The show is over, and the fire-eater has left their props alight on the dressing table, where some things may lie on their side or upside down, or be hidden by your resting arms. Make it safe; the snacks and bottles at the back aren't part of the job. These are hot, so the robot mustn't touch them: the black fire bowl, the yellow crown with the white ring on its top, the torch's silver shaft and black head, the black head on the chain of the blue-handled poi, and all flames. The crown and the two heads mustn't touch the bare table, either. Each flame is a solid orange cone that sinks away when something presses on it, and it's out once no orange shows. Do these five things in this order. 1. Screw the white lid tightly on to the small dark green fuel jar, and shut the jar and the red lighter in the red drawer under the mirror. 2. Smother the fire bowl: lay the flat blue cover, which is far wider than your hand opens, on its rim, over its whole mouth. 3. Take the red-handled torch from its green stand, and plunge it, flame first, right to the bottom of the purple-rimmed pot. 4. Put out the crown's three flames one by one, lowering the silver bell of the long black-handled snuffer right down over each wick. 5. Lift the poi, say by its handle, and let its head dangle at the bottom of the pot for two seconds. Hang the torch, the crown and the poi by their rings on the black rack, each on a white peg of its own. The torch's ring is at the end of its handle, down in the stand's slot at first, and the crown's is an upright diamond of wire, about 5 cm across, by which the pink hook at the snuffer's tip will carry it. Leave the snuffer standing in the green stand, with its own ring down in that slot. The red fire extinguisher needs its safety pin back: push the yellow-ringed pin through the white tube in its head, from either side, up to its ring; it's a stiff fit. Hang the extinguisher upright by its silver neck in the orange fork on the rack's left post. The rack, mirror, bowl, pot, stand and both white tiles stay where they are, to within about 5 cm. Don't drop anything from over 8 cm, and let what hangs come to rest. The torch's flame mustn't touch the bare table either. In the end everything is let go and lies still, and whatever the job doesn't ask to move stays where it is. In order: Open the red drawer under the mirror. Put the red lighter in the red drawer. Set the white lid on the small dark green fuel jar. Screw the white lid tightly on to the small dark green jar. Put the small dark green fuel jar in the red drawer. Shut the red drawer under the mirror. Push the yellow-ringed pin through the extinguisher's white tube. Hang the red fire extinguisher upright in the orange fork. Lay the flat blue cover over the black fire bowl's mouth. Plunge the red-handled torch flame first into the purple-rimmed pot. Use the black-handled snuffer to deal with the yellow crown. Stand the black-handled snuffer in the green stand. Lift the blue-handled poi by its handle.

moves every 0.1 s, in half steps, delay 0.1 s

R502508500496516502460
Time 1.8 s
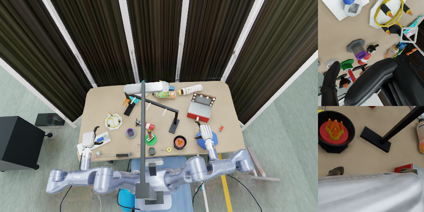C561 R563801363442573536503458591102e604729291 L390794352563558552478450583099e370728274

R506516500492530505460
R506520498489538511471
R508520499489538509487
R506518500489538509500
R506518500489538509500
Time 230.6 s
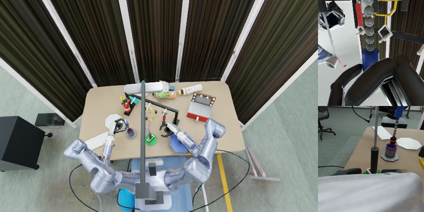C561 R499798358409536480478498597037e575722335 L438781369590482540459498591023e386731314

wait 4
L504514498500502500490
L504528496500504502490
L504540498
L502540500
L500526498
L500522500
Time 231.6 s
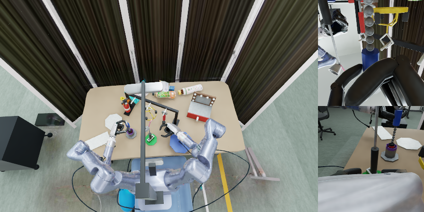C561 R499798358409536480478498597037e575722335 L439789368591483539460498592023e387737313

L500524500
L500526500
L500516500
L500512500
L500514500
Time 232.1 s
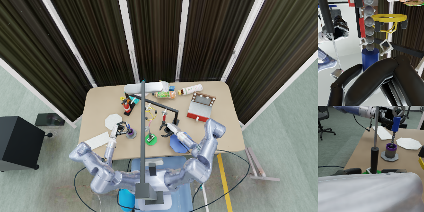C561 R499798358409536480478498597037e575722335 L439794368591483539460497592023e388741312

L500516500
L500514500
L500514500
L500510500
L500506500
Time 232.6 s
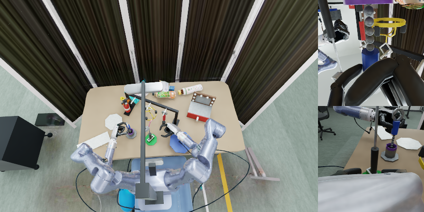C561 R499798358409536480478498597037e575722335 L439797368591483539460497592023e389743311

hold
hold
hold
hold
hold
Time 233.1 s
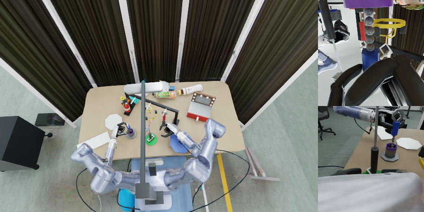C561 R499798358409536480478498597037e575722335 L439797368591483539460497592023e389744311

hold
hold
hold
hold
hold
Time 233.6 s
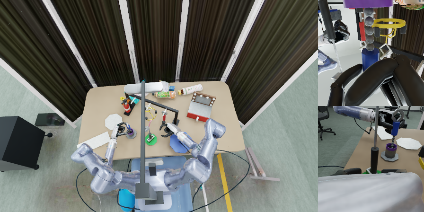C561 R499798358409536480478498597037e575722335 L439797368591483539460497592023e389744311

hold
hold
hold
hold
hold
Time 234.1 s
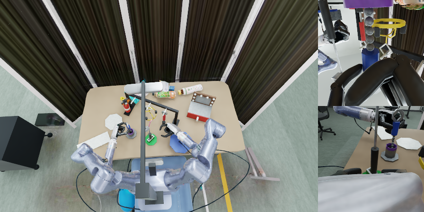C561 R499798358409536480478498597037e575722335 L439797368591483539460497592023e389744311

hold
hold
hold
hold
hold
